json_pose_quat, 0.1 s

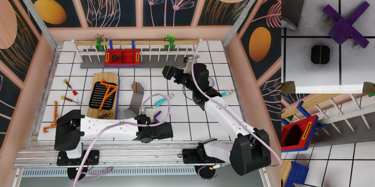R 359 -160 222, 80 47 -38, 22 -81 -55, 93. L 116 -33 109, 47 -7 -88, -3 -100 7, 56. Camera -164 1 945, 48 0 -88, -1 -100 0
{"right": {"position": [0.359, -0.160, 0.222], "rotation": [0.305, -0.830, 0.041, -0.465], "gripper": 0.093}, "left": {"position": [0.116, -0.033, 0.109], "rotation": [0.036, 0.970, -0.006, 0.241], "gripper": 0.056}}

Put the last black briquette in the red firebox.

{"left": {"position": [0.118, -0.028, 0.083], "rotation": [0.009, 0.966, 0.001, 0.258], "gripper": 0.057}}
